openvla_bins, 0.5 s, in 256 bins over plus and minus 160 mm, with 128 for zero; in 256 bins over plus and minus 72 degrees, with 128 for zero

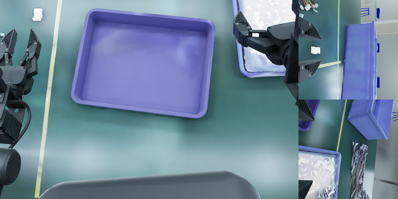R 238 -185 687, -9 -65 75, 99 -17 -3, 108. L -314 -162 854, 3 -89 45, 100 0 -5, 43. Camera 853, -5 -23 -97

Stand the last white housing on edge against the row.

done
